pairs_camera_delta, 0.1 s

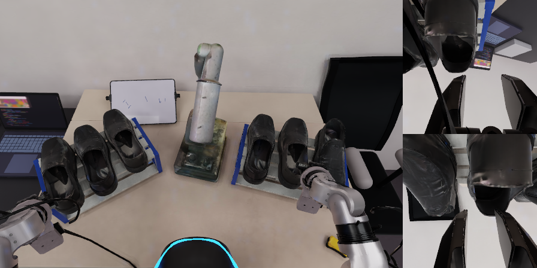R 307 95 688, 23 -13 96, -96 -21 20, 25. L -398 163 586, -46 -6 89, -82 40 -40, 35. Camera 837, 2 -61 -79

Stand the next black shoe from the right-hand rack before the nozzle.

R: position x=+4 y=+3 z=+2 rotation rx=-0.8 ry=-0.9 rz=-0.4 grip=+1 | L: position x=+0 y=+0 z=+0 grip=+1
